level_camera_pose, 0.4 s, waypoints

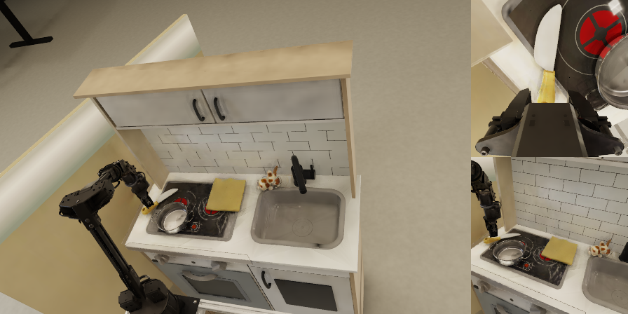R -521 801 645, 0 100 -1, 63 -1 -78, 43. Camera 851, -21 71 67, 96 28 0
R370700411500600499563499422043

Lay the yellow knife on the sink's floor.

R370708411501600498566498425043
